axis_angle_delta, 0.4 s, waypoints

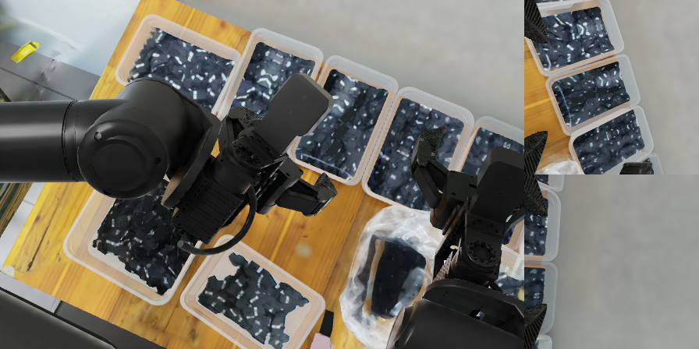R 501 -240 129, 83 10 -55, 14 -99 3, 95. L 369 -38 141, 50 -14 -86, -26 -96 0, 95. Camera 178 -88 960, 17 9 -98, 47 -88 0

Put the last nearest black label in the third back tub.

done
